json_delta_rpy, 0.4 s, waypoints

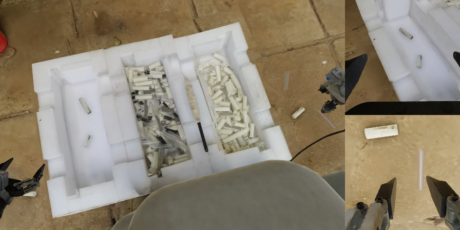R 278 -662 133, -5 -15 -99, 39 -91 12, 40. L 294 447 362, 73 -32 -61, -40 -92 1, 101. Camera 107 37 1185, 27 -6 -96, -23 -97 0

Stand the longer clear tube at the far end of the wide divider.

{"right": {"position": {"x": -14.3, "y": -47.9, "z": -65.3}, "rotation": {"roll": -4.7, "pitch": 7.6, "yaw": -1.5}}}
